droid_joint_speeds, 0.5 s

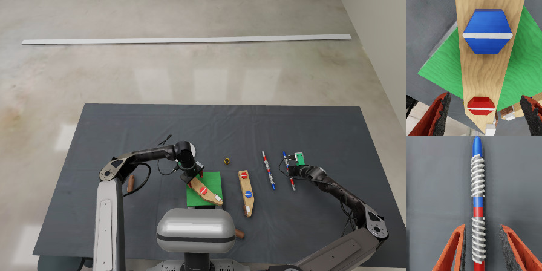R joints 18 112 -82 -33 -44 39, 494 -479 67, 50 3 -87, 6 -100 0, 30. L joints -36 165 -85 -6 80 -125, 402 23 169, -19 -18 -96, 71 -70 -1, 63. Camera 52 -24 1212, 50 1 -87, -1 -100 -2

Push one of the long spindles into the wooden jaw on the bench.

[-0.06, 0.10, -0.16, -0.01, 0.08, -0.03, 0.71, 0.09, 0.02, 0.00, 0.10, -0.02, -0.02, 0.37]
